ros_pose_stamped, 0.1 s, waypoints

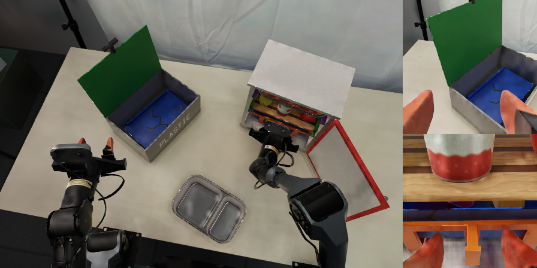R 462 -151 76, 88 -23 -41, -25 -97 1, 54. L 216 337 313, 91 18 -38, 19 -98 -2, 59. Camera -19 33 970, 42 7 -90, 17 -99 0
right_pose: {position: {x: 0.4621, y: -0.1512, z: 0.0758}, orientation: {x: 0.832, y: -0.104, z: 0.540, w: 0.073}}
right_gripper: {position: 0.0535}
left_pose: {position: {x: 0.2158, y: 0.3373, z: 0.3129}, orientation: {x: -0.828, y: -0.075, z: -0.553, w: 0.060}}
left_gripper: {position: 0.0594}

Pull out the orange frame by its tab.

right_pose: {position: {x: 0.4665, y: -0.1515, z: 0.0721}, orientation: {x: 0.832, y: -0.105, z: 0.541, w: 0.065}}
right_gripper: {position: 0.0527}
left_pose: {position: {x: 0.2160, y: 0.3370, z: 0.3129}, orientation: {x: -0.828, y: -0.072, z: -0.553, w: 0.059}}
left_gripper: {position: 0.0589}
